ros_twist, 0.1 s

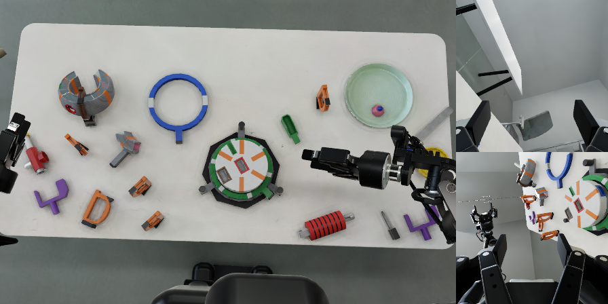R 362 -135 296, 20 88 -42, -10 -41 -91, 66. L 417 480 320, 96 -29 2, -10 -26 96, 88. Camera 140 29 1358, 21 1 -98, 5 -100 0

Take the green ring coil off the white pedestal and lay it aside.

right_twist: {linear: {x: -0.029, y: 0.067, z: -0.076}, angular: {x: -0.32, y: 0.02, z: 0.27}}
right_gripper: {position: 0.066}
left_twist: {linear: {x: 0.000, y: 0.000, z: 0.000}, angular: {x: 0.00, y: 0.00, z: 0.00}}
left_gripper: {position: 0.088}
